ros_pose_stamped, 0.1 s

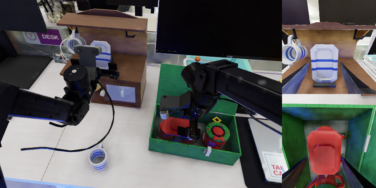R 358 -101 72, 1 20 -98, 100 -7 0, 84. L 523 204 200, 100 -4 6, -4 -100 0, 85. Camera -17 -6 607, 68 8 -72, 12 -99 0
right_pose: {position: {x: 0.3580, y: -0.1009, z: 0.0716}, orientation: {x: -0.728, y: -0.678, z: -0.072, w: 0.069}}
right_gripper: {position: 0.0835}
left_pose: {position: {x: 0.5234, y: 0.2043, z: 0.2003}, orientation: {x: 0.687, y: -0.014, z: 0.727, w: 0.016}}
left_gripper: {position: 0.0854}

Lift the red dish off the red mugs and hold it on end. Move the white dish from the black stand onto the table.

right_pose: {position: {x: 0.3609, y: -0.1007, z: 0.0646}, orientation: {x: -0.728, y: -0.678, z: -0.076, w: 0.068}}
right_gripper: {position: 0.0845}
left_pose: {position: {x: 0.5303, y: 0.2041, z: 0.1995}, orientation: {x: 0.691, y: -0.014, z: 0.723, w: 0.014}}
left_gripper: {position: 0.0861}
